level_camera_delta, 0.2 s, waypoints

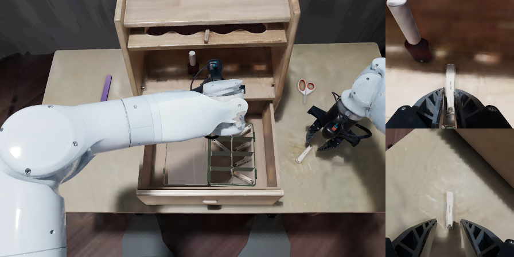R 325 803 293, -23 94 -25, -73 0 68, 30. L 23 686 414, -6 76 64, 99 0 10, 13. Camera 867, -4 92 39, 100 5 0

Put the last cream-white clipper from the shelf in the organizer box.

R500500500500500500499 L500500500500500500487
